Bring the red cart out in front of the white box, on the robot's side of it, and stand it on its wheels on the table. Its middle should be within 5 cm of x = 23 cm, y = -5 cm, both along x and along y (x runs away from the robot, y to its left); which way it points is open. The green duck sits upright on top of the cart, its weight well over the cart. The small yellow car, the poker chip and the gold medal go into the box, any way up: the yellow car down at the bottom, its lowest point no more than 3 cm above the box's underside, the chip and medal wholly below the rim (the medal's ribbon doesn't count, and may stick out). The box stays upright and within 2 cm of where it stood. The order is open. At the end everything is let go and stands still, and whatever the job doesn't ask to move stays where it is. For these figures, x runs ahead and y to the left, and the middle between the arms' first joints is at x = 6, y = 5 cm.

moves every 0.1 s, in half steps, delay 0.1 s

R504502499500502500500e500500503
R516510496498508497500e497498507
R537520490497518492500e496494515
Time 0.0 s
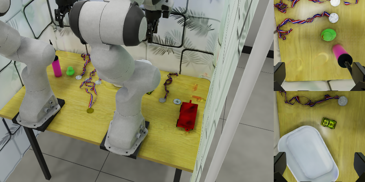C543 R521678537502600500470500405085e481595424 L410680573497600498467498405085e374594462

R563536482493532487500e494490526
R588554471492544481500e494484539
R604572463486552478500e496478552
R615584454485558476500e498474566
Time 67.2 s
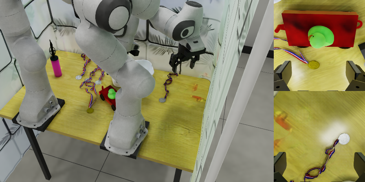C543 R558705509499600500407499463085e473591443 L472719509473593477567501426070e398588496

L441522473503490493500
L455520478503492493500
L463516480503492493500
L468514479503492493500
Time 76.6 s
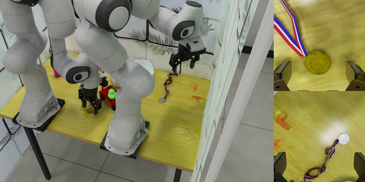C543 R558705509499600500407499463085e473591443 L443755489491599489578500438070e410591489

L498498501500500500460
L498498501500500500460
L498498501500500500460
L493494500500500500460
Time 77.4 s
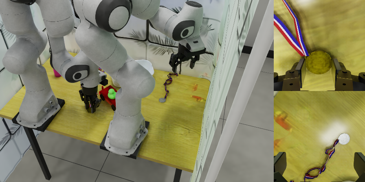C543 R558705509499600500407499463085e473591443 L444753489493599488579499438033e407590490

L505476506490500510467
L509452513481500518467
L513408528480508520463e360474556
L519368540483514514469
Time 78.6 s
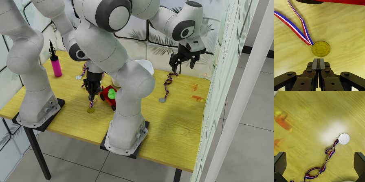C543 R558705509499600500407499463085e473591443 L446738493482596477572498431002e386587497

L501514502
L501512502
L501510502
L501506502
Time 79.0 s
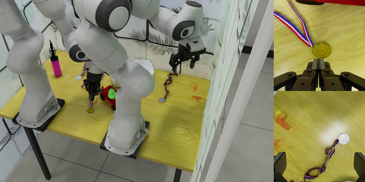C543 R558705509499600500407499463085e473591443 L446740494481596478572498431002e388587497

L503502500
L506498501
L507496500
L504496499
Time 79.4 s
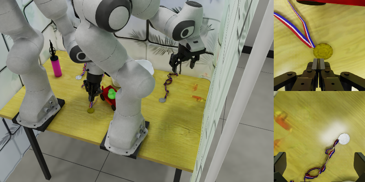C543 R558705509499600500407499463085e473591443 L446740494481596479572499431002e390587497

hold
hold
hold
hold
L496510495503496500540
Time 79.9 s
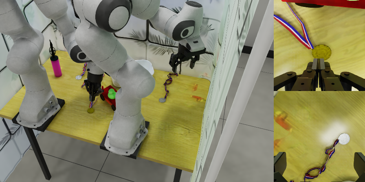C543 R558705509499600500407499463085e473591443 L447740494481596479572499431002e390587497

L497520492506492501540
L497526492507490500540
L495526494507494500540
L494526495507494500536
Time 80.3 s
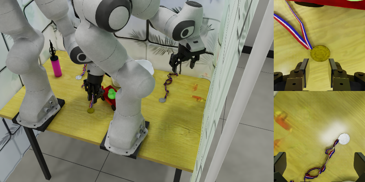C543 R558705509499600500407499463085e473591443 L447742493482596480574500433032e392587497

L494524495506494498525
L495522494506494498513
L495524494506494498500
L494524492506494498500
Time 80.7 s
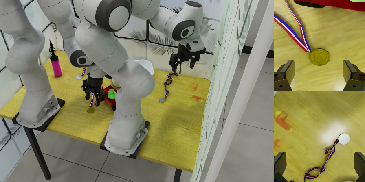C543 R558705509499600500407499463085e473591443 L447744493482596481576501435062e396587497

L494518495506496498500
L493512497506498498500
L494508499
L496504498
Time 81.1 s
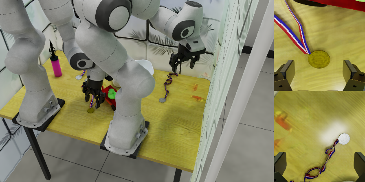C543 R558705509499600500407499463085e473591443 L447747492482597482578503437062e399588496

L496502498
L496502498
L494502499
L493502500
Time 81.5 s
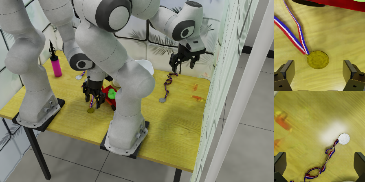C543 R558705509499600500407499463085e473591443 L447747491483597483578503437062e399588496

L494502502
L497500502
hold
hold
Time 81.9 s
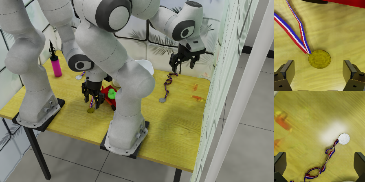C543 R558705509499600500407499463085e473591443 L446748491483597484578503437062e399588495

hold
hold
hold
hold
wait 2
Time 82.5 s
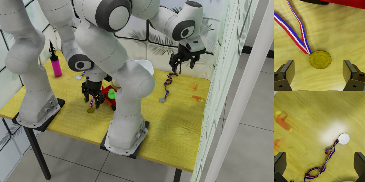C543 R558705509499600500407499463085e473591443 L446748492483597484578503438062e400588495

L502500496e502500499
L503508488499500496500e514502492
L503520480500500490500e528506485
L496532481503502488500e544510476
L485540489510504490500e557514469
L476542498513504493500e561516468
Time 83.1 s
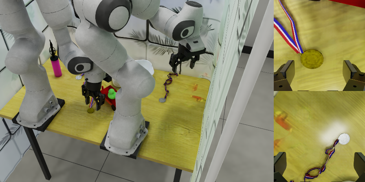C543 R558705509499600500407499463085e473591443 L447749489490598483580498439062e401588493

L478536501512504496500e553516471
L484526502509506499500e541512478
L491516501506504501500
L497510502
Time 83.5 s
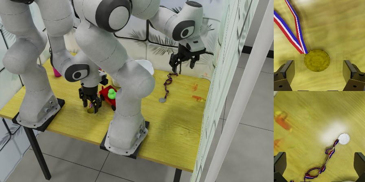C543 R558705509499600500407499463085e473591443 L444753489493599488579499439062e406590490

L500506503
L502506503
L501506502
L501506502
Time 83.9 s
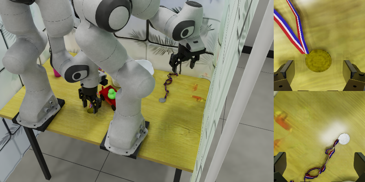C543 R558705509499600500407499463085e473591443 L444753489493599489579499439062e407590490

L501506502
L503504500
L504504499
L506502498
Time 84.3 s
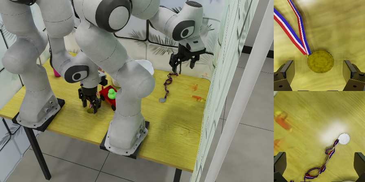C543 R558705509499600500407499463085e473591443 L443754489492599489579500438062e408590489

L506500498
L504500499
hold
hold
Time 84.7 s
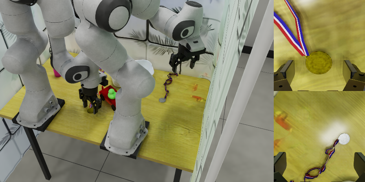C543 R558705509499600500407499463085e473591443 L444754489492599489579500438062e409591489

hold
hold
L499500498500500500489
L499502498500500500489
L499502498500500500485
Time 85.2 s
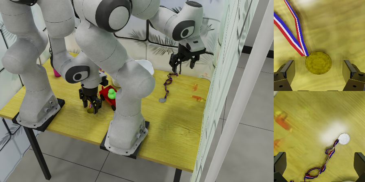C543 R558705509499600500407499463085e473591443 L444754489492599489579500438057e409591489

L499502498500500500494
L500502497500502500495
hold
hold
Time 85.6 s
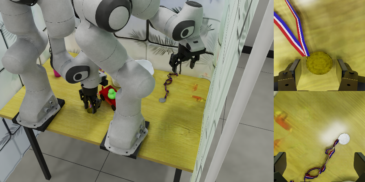C543 R558705509499600500407499463085e473591443 L444754489492599489579499438046e409591489

hold
hold
hold
hold
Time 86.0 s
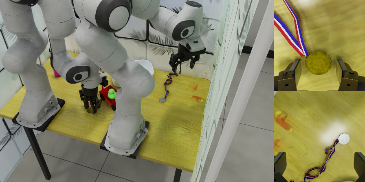C543 R558705509499600500407499463085e473591443 L444754489492599489578499438046e409591489

hold
hold
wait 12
L498500501500498500489
L498500501500498500489
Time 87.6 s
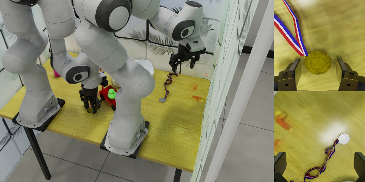C543 R558705509499600500407499463085e473591443 L444754489492599489578499438045e409591489

L498500501500500500490
hold
L500500500
hold
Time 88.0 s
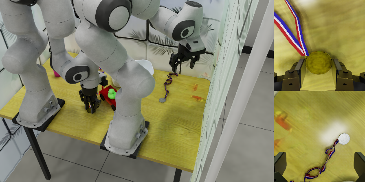C543 R558705509499600500407499463085e473591443 L444754489492599489579499438035e409591489

hold
L500500500500500500465
L500500500500500500465
L500500500500500500466
L500500500500500500467
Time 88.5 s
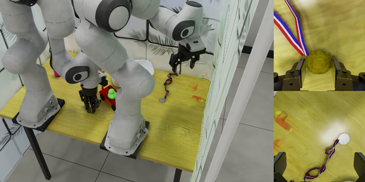C543 R558705509499600500407499463085e473591443 L444754489492599489579499438033e409591489

L500500500500500500467
L500500500500500500467
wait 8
L507496500
L512490499
L520482500500500503490
L530472501497498502490
L536454506491498504490
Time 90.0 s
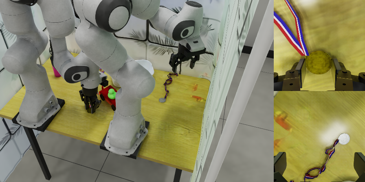C543 R558705509499600500407499463085e473591443 L444754489491599491577501437033e408590490

L535438512487500507490
L519406523484512509490
L506380533484524509490
L502370548486534508490
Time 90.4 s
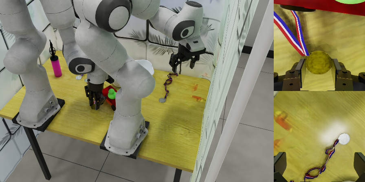C543 R558705509499600500407499463085e473591443 L449748492485598486573502432033e401589495

L500370559487540507490
L503396566491548501490
L508424573496552498490
L514454578499554496490
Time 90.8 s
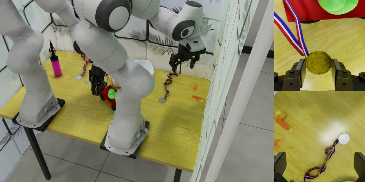C543 R558705509499600500407499463085e473591443 L452731501479596484557499418033e383587498

L518472583502554496490
L523484587502554496490
L527490589503554498490
L533496590503554500490
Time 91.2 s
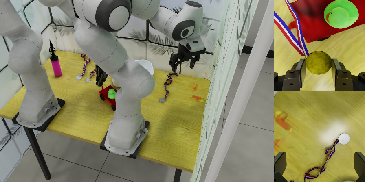C543 R558705509499600500407499463085e473591443 L456726513481598490532496405033e381587500

L539500592503554500490
L545504593504554499490
L549506593504554499490
L537508569504538499490
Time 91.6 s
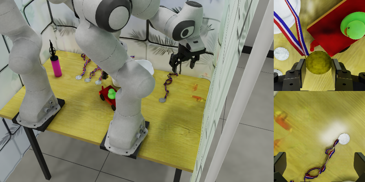C543 R558705509499600500407499463085e473591443 L462726525481598495505496400033e388587501

L540508570504538499490
L544508572506540498490
L538504564506534498490
L545506569506538498490
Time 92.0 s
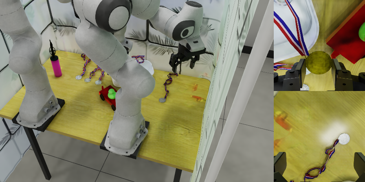C543 R558705509499600500407499463085e473591443 L468727534483599499484496401033e395588503

L548506574505544496490
L538504559503534498490
L541510564503536498490
L546514568503540498490
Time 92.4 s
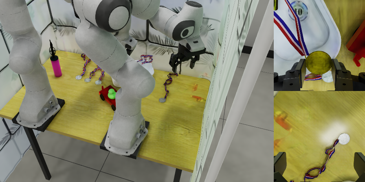C543 R558705509499600500407499463085e473591443 L474728543486599503465497406033e402589504

L540512555503532498490
L532538544503522498490
L525562531502516499490
L519570523502512499490
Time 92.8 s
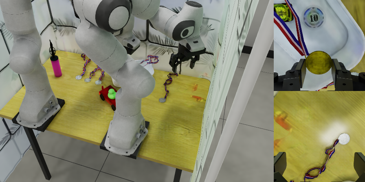C543 R558705509499600500407499463085e473591443 L480731551488599506450499413033e410592506

L512582516501506502490
L510588510
L511570505
L511558502
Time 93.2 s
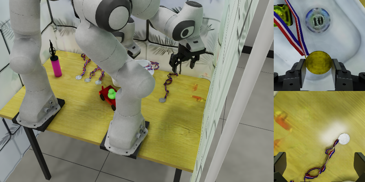C543 R558705509499600500407499463085e473591443 L480743553488599507447499415033e421596507

L511544502
L513530501
L511520502
L510510500
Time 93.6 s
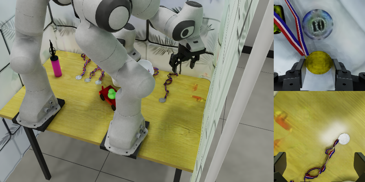C543 R558705509499600500407499463085e473591443 L480752553487599507447499415033e428601509

L510504500
L512498499
L512496499
L512494499500500497518
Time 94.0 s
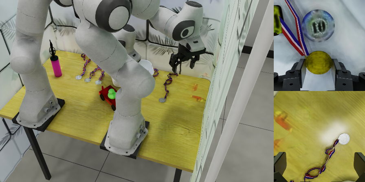C543 R558705509499600500407499463085e473591443 L480753554487599507447499415033e429602509

L509494499500500497518
L509494499500500497518
L508496497499500498512
L506496498
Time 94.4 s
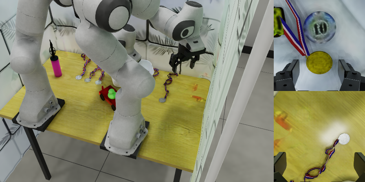C543 R558705509499600500407499463085e473591443 L481753554488599507446500416051e430602509

L502496499
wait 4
L498498497
L498476497
L498452497
L498412497
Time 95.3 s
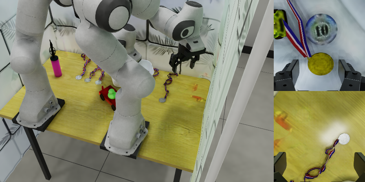C543 R558705509499600500407499463085e473591443 L482752554488599507446499416051e428601509

L497378500
L491352501502500499517
L484342499502500496517
L465344496496498488533
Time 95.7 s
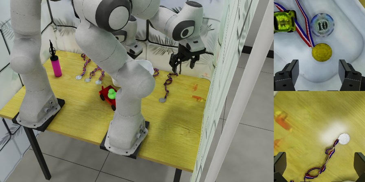C543 R558705509499600500407499463085e473591443 L483738554488599505446498416058e418595508

L445354492492498481521
L443402489494498485517
L449448487496500491505
L462486485
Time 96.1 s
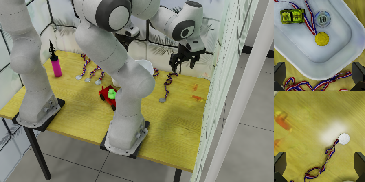C543 R558705509499600500407499463085e473591443 L481717555497600502447500415085e399589505

L473506487
L480512492
L485510496
L489506498
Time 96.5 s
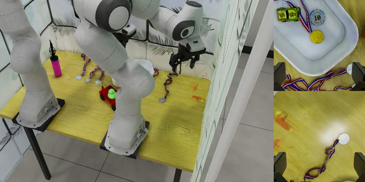C543 R558705509499600500407499463085e473591443 L478716554498600500447499415085e394588505

L493502500
hold
hold
L503498498
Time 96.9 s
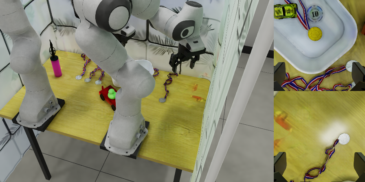C543 R558705509499600500407499463085e473591443 L476717554496600501446499416085e394588505

L503496498
hold
hold
hold
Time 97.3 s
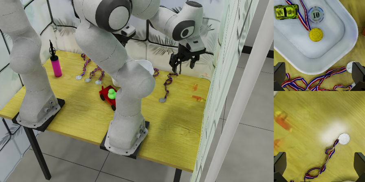C543 R558705509499600500407499463085e473591443 L477717554497600502447500415085e394588505

hold
hold
hold
hold
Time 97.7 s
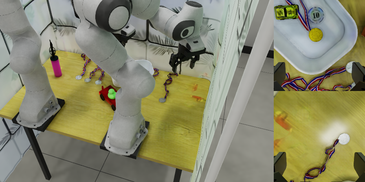C543 R558705509499600500407499463085e473591443 L477716553497600502447500415085e393588505

hold
hold
hold
hold
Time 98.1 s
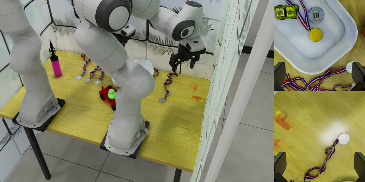C543 R558705509499600500407499463085e473591443 L477716553497600502447500415085e393588505

hold
hold
hold
hold
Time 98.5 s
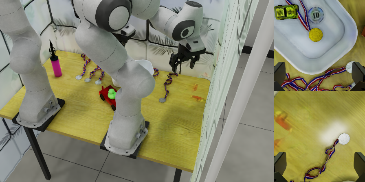C543 R558705509499600500407499463085e473591443 L477716553497600502447500415085e393588505

hold
hold
hold
hold
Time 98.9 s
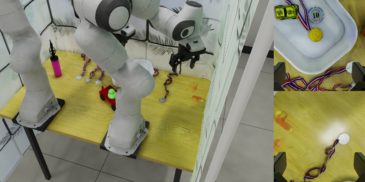C543 R558705509499600500407499463085e473591443 L477716553497600502447500415085e393588505

done
